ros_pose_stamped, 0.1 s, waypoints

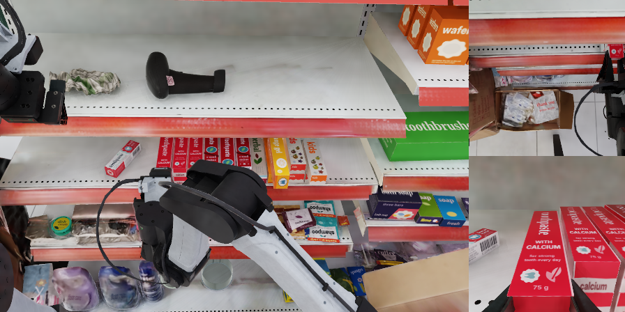R 395 108 42, 100 2 2, 2 -100 2, 30. L 276 274 315, 50 1 -87, -2 -100 -2, 98. Camera -223 -16 702, 72 -4 -69, -4 -100 2
right_pose: {position: {x: 0.3946, y: 0.1076, z: 0.0420}, orientation: {x: -0.701, y: -0.013, z: -0.713, w: 0.002}}
right_gripper: {position: 0.0303}
left_pose: {position: {x: 0.2756, y: 0.2741, z: 0.3150}, orientation: {x: -0.966, y: 0.012, z: -0.259, w: 0.006}}
left_gripper: {position: 0.0982}

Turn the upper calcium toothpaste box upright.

right_pose: {position: {x: 0.3944, y: 0.1072, z: 0.0419}, orientation: {x: -0.704, y: -0.008, z: -0.710, w: -0.001}}
right_gripper: {position: 0.0565}
